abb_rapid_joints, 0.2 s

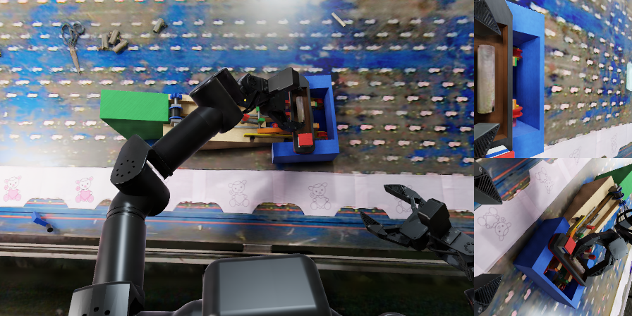R joints 81 -46 -56 -146 -43 19 30, 267 -282 202, 54 54 -64, 71 -71 0, 85. L joints -65 11 -72 -58 27 25 -47, 545 -133 113, 4 -72 -69, -100 -5 0, 103. Camera 153 -7 1102, 24 7 -97, 1 -100 -7
T_ROB_R: MoveAbsJ [81.2,-46.0,-55.9,-146.1,-43.2,18.9,30.2], vmax, fine, tool0;
T_ROB_R: g_MoveTo 85.2;
T_ROB_L: MoveAbsJ [-64.5,10.5,-71.9,-58.0,27.4,24.6,-47.3], vmax, fine, tool0;
T_ROB_L: g_MoveTo 103.0;

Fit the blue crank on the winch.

T_ROB_R: g_MoveTo 86.1;
T_ROB_L: MoveAbsJ [-65.3,11.4,-71.5,-60.6,27.9,26.9,-47.3], vmax, fine, tool0;
T_ROB_L: g_MoveTo 102.5;
